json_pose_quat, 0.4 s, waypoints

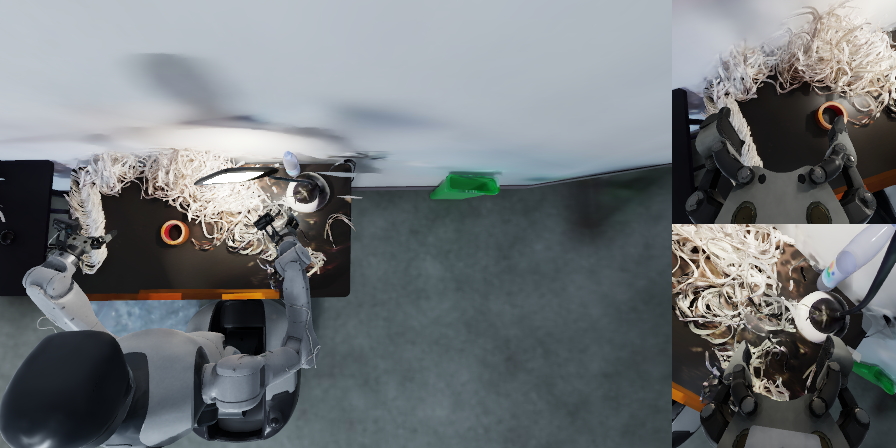R 468 -309 181, 61 27 -74, 58 -79 20, 95. L 461 336 251, 79 -23 -57, -30 -95 -3, 121. Camera 320 -509 1501, 10 0 -99, -2 -100 0
{"right": {"position": [0.468, -0.309, 0.181], "rotation": [0.022, -0.874, -0.325, -0.360], "gripper": 0.095}, "left": {"position": [0.461, 0.336, 0.251], "rotation": [0.058, 0.875, -0.139, 0.461], "gripper": 0.121}}

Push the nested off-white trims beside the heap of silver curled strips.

{"right": {"position": [0.482, -0.369, 0.159], "rotation": [-0.005, -0.825, -0.491, -0.281], "gripper": 0.077}}
